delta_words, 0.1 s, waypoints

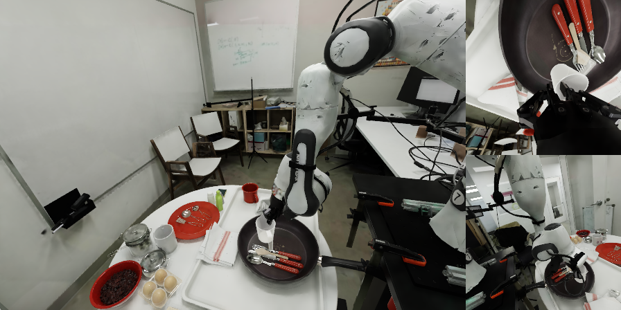R 116 627 614, -21 97 11, -84 -12 -53, 25. Camera 712, -4 44 90, 100 8 0

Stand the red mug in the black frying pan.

R near 1 tipaway 0 open 15
